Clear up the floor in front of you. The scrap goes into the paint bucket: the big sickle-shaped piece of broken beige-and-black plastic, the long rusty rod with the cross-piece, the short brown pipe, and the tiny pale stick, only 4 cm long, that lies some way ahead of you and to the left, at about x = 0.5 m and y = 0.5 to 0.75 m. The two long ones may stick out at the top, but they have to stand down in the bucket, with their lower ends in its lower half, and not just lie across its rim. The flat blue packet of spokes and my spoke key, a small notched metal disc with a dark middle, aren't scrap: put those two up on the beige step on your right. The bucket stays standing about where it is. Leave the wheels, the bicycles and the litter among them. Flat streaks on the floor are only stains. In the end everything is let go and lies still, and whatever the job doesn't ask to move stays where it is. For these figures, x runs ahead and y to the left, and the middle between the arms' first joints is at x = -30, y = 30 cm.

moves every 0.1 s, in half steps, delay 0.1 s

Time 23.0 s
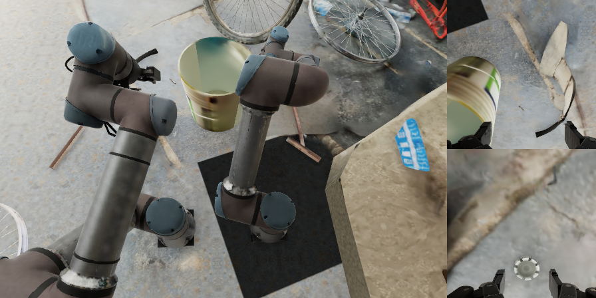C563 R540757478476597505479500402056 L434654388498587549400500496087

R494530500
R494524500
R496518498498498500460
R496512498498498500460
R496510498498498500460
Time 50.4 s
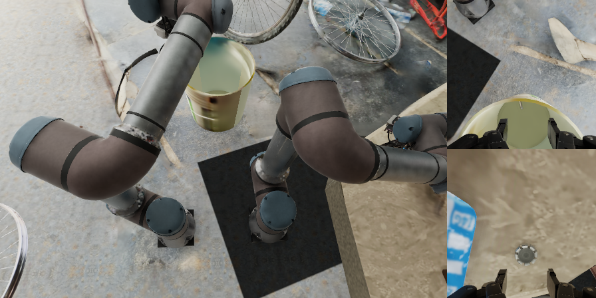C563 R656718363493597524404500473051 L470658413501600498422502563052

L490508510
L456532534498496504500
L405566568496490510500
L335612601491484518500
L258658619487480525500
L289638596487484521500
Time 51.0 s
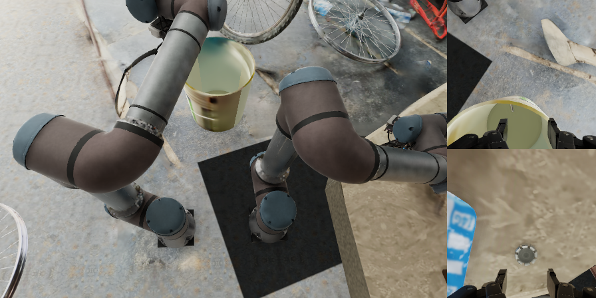C563 R656718363493597524404500473051 L454669423495600495419499559052

L339604567489488516500
L293630559485486517500
L220674547479482521500
L252652535481484517500
L305620521485486513500
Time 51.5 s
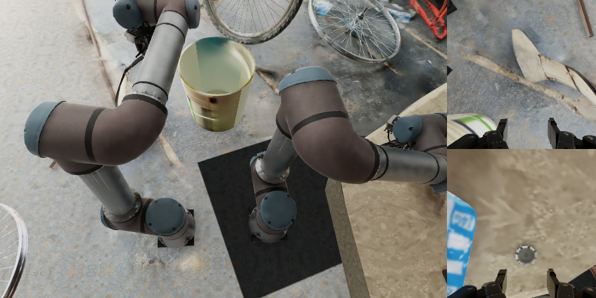C563 R656718363493597524404500473051 L420689433486598487415495552052

L256650495481484513500
L312616489486488509500
L230668460477484513500
L286636460480488509500
L223676419473484511500
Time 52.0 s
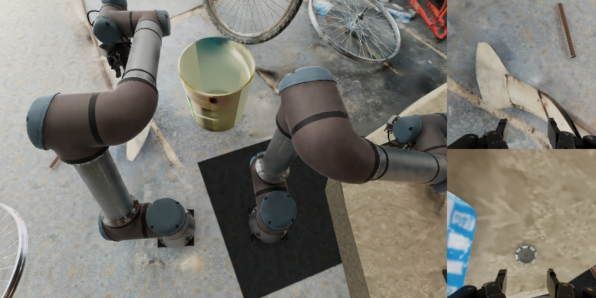C563 R656718363493597524404500473051 L390707432481596478412494547052

L287638428478486507500
L243670386474484507500
L306630405480488505500
L282654370476486503500
L339618397482490501500
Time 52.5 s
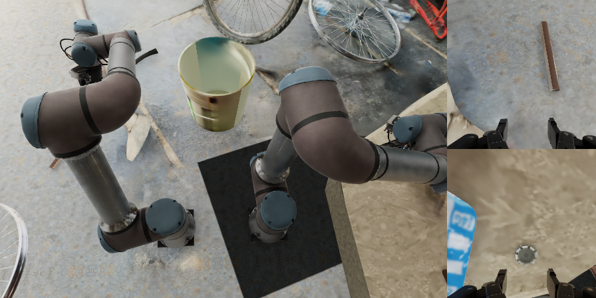C563 R656718363493597524404500473051 L353731417479591464409496541052

L328630370478488501500
L338626364478488499500
L363610378482490499500
L402582407486492499500
L441552439492496500500
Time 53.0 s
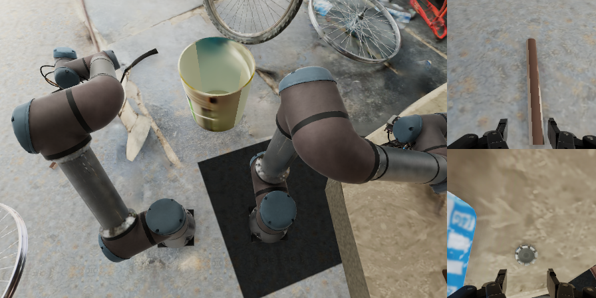C563 R656718363493597524404500473051 L332746401481588455407499537052

L470532465
L485518481
L494512490
L496508492
L498506494
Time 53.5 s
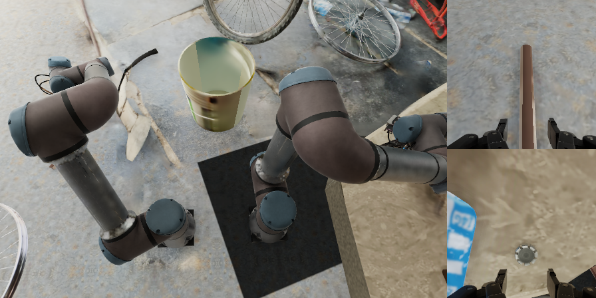C563 R656718363493597524404500473051 L328749398481587454407499536052

L500504496
hold
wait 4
L498510498
L494520492
L490526490
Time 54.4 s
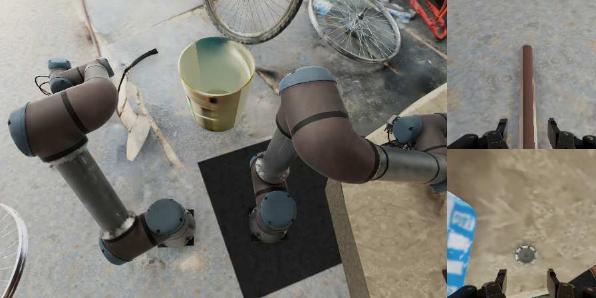C563 R656718363493597524404500473051 L328751397482587454407500536052

L489534483
L489536481
L489536479
L491536480
L493528484
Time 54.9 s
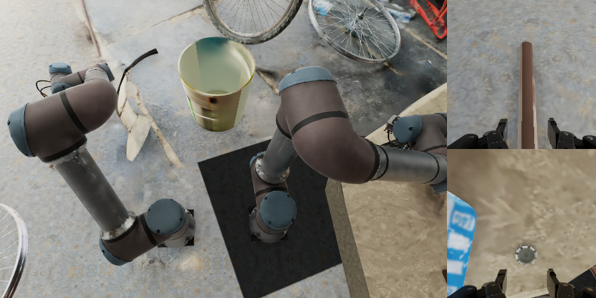C563 R656718363493597524404500473051 L327756394482587454407500536052

L495524486
L495522488
L494518490
L496514492
L496510494500500500460
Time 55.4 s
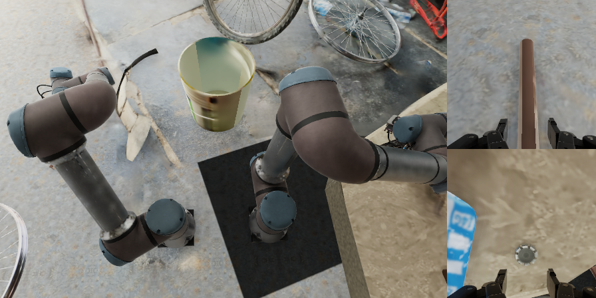C563 R656718363493597524404500473051 L326759393482587454407500536052

L498506496500500500460
L498504496500500500460
hold
L498502498500500500460
L498500498500500500471
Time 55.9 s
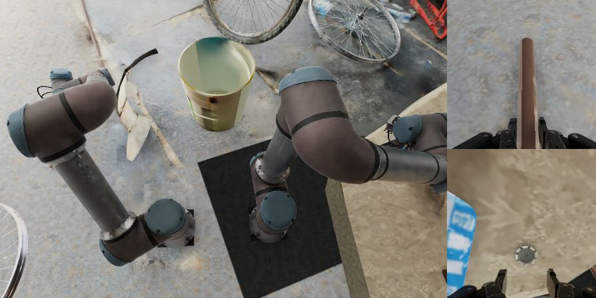C563 R656718363493597524404500473051 L326759392482587454407500536028

L498500498498500500471
L498500498498500500471
hold
hold
hold
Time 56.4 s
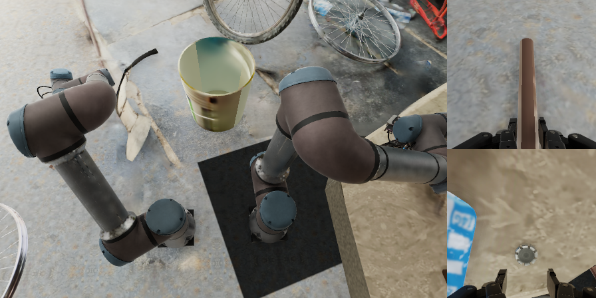C563 R656718363493597524404500473051 L326759392482587453407500536028

hold
L500496500
L500490500
L500478500
L500468502
L498456502
L498448504
L498456504
